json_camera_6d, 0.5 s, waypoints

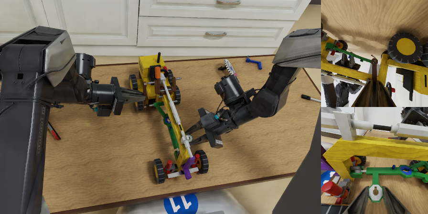R 81 89 733, -77 45 44, -26 -87 42, 25. L -56 -30 730, 91 3 41, -30 -65 70, 8. Camera 992, 12 -57 -81
{"right": {"position": [0.081, 0.089, 0.733], "rotation": [-0.575, -0.211, -0.790, -0.263, -0.867, 0.423], "gripper": 0.025}, "left": {"position": [-0.056, -0.030, 0.730], "rotation": [-0.289, 0.759, 0.583, -0.296, -0.650, 0.700], "gripper": 0.008}}

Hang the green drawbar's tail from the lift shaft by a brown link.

{"right": {"position": [0.081, 0.089, 0.733], "rotation": [-0.572, -0.206, -0.794, -0.263, -0.871, 0.415], "gripper": 0.000}, "left": {"position": [-0.053, -0.031, 0.730], "rotation": [-0.299, 0.758, 0.580, -0.302, -0.651, 0.696], "gripper": 0.000}}
